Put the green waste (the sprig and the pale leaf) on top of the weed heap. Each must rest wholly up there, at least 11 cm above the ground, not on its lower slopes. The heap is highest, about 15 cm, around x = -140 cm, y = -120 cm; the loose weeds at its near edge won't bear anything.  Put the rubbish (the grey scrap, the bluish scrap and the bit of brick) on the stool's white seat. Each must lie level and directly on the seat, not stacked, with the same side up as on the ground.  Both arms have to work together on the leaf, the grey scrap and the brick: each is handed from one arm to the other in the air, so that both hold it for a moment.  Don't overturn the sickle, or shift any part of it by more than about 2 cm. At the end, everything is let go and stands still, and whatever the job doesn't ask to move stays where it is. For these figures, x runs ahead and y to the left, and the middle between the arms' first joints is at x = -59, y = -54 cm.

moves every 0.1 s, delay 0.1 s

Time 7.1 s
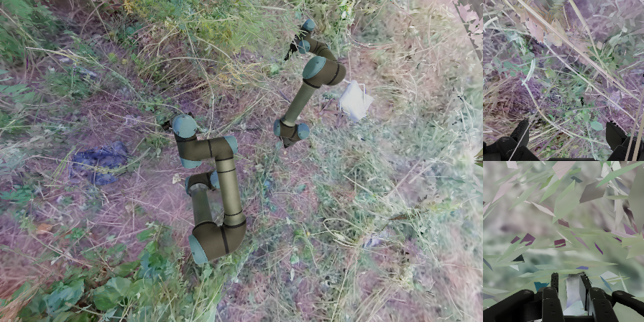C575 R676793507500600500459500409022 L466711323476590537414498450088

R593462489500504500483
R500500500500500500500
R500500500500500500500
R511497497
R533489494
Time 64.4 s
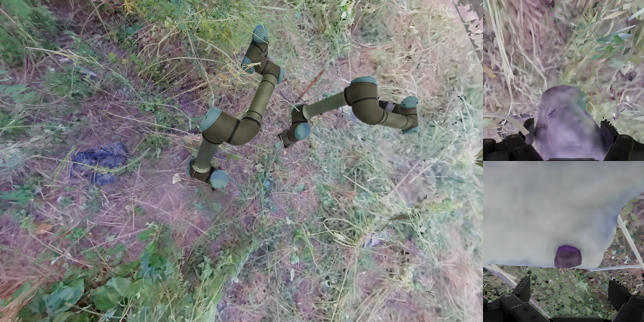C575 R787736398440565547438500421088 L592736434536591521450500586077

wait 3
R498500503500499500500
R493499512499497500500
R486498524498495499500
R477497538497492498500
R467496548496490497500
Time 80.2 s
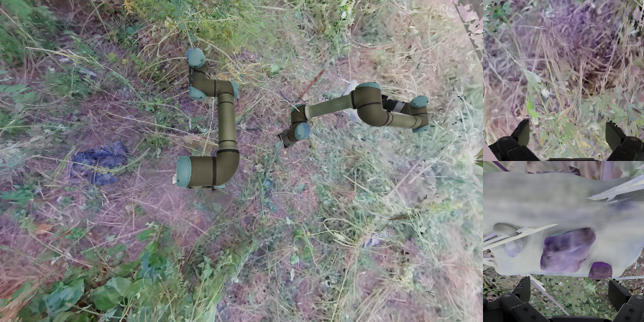C575 R808736402440565547438500421088 L504741394518595525444489582087

hold
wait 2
L493503496500500501500
L474510482499499502500
L446520460499498504500
L422530435498497506500
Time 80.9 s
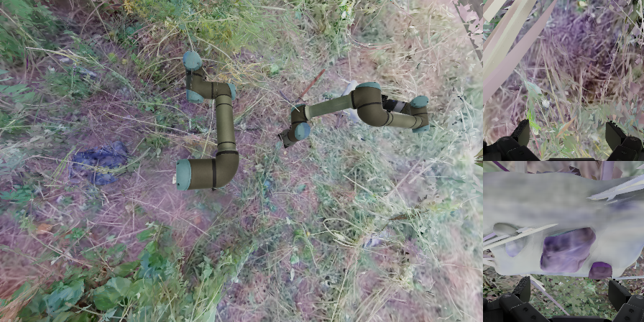C575 R808736402440565547438500421088 L498743389516596525444488582087

L408540411497496508500
L405548387495496508500
L440532421496497505500
L448535409496498504500
L452544386494497505500
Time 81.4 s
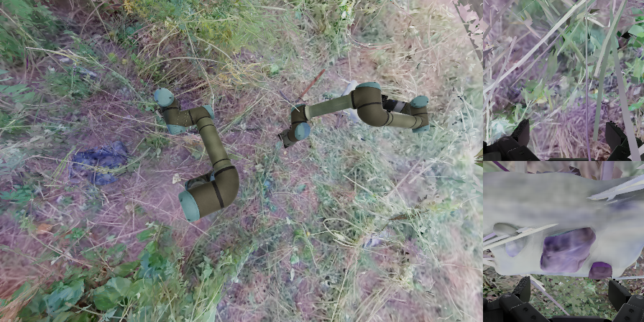C575 R808736402440565547438500421088 L462760350506598520441487580087

L459539399495497504500
L474538398495497503500
L486545383494498502500
L490540396494498502500
L504537407494498501500
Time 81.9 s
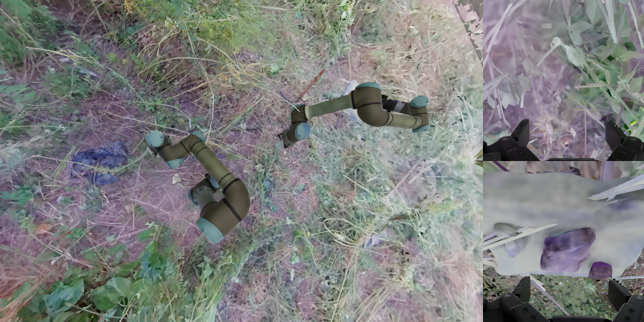C575 R808736402440565547438500421088 L448780298500599511438491578087

L516540403494498500500
L528551378493497500500
L534542405494498499500
L531532431496498499500
L522520459
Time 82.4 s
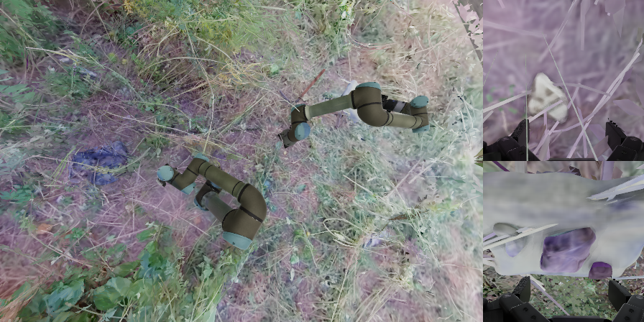C575 R808736402440565547438500421088 L458799255500600502435499576087

L509508482
L502502496
hold
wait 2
L499500501499497500500
L496499503499489500500
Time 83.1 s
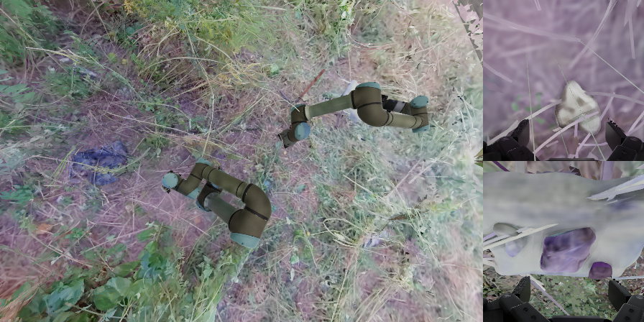C575 R808736402440565547438500421088 L462802247500600501435500576087

L493499505499479500500
L492499506500473500500
L492499506500474500500
L494499505500481500500
L497499503500491500500
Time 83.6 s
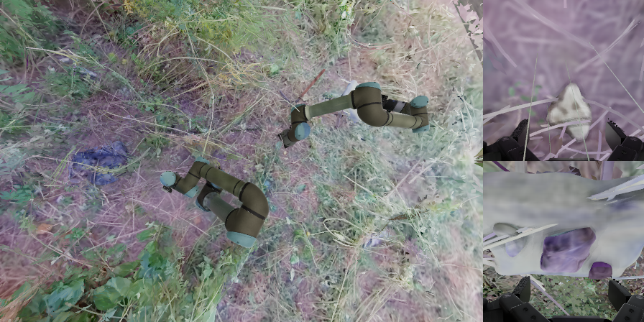C575 R808736402440565547438500421088 L459802249500600500414500550087

hold
hold
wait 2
L499507501
L498522501
L500536500
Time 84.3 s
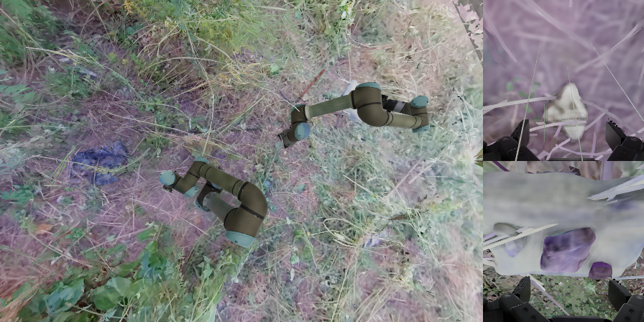C575 R808736402440565547438500421088 L458803250500600500411500546087

L502533498
L503518498
L501505499
hold
hold
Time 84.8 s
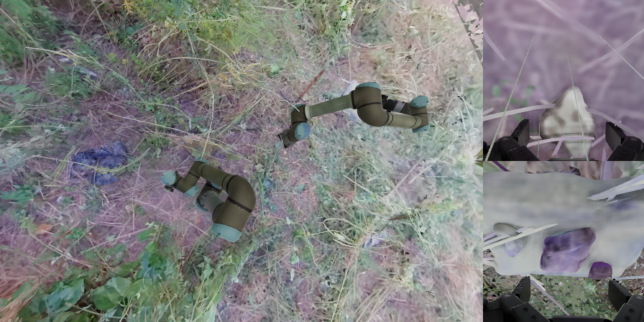C575 R808736402440565547438500421088 L459812250500600500411500546087

hold
L500500500500500500461
L500500500500500500461
L500500500500500500462
L500500500500500500478
L500500500500500500482
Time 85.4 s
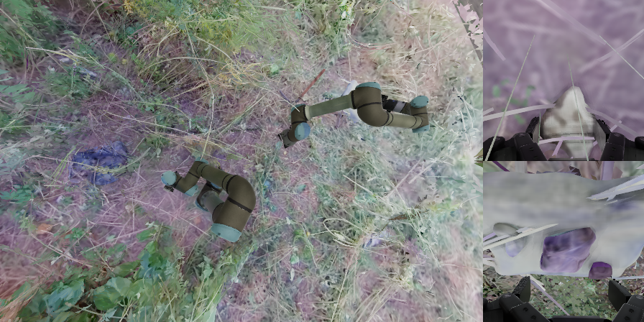C575 R808736402440565547438500421088 L459812250500600500411500546066

L500500500500500500483
L500500500500500500483
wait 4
L500495500
L500489500
L500484500
L500483500
L500489500
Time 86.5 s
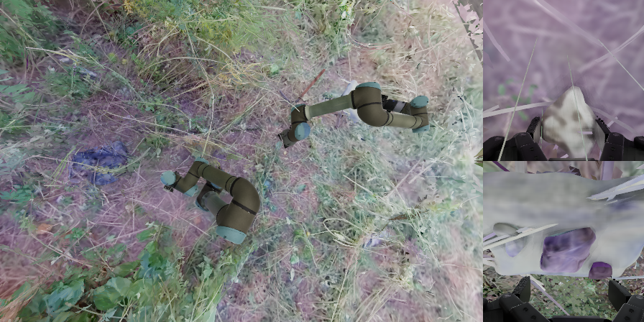C575 R808736402440565547438500421088 L459809250500600500411500546065

L500495500
hold
hold
L497498506
L488492524502502501490
L477482551505503501490
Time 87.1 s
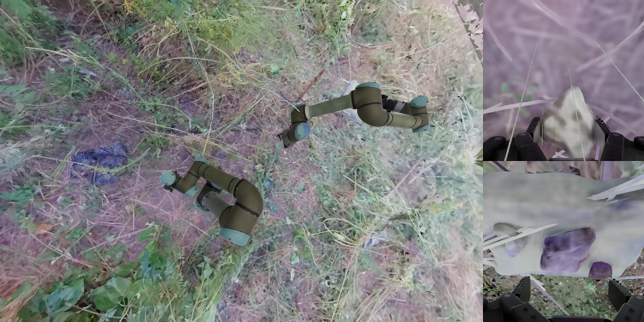C575 R808736402440565547438500421088 L458806251500600500411500546065

L470473580507505502490
L471465606509507501490
L480458629510509501490
L496453647511510499490
L503469598507506499490
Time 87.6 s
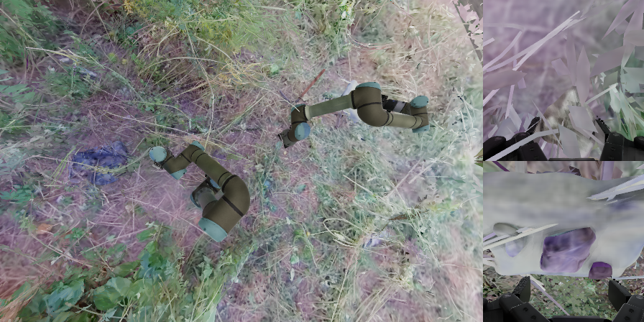C575 R808736402440565547438500421088 L447791295498599513417491555065

L518468603508507497490
L537462619509508496490
L535466606508508497490
L549468598506507496490
L566464603507508494490
